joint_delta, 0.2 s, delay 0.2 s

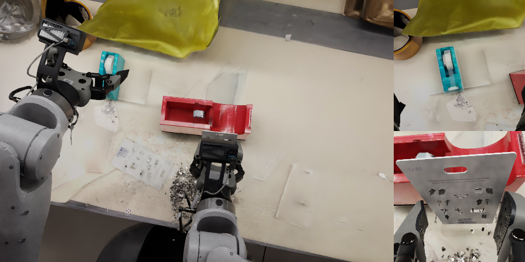R joints -86 -70 32 -112 -81 56 29, 351 -19 104, 86 10 -50, 8 -99 -7, 69. L joints 90 -84 -93 -126 79 -7 -64, 452 245 215, 79 -11 -60, -14 -99 -1, 121. Camera 233 4 926, 17 3 -99, 19 -98 0

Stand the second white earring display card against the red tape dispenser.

R484483510507493498498495
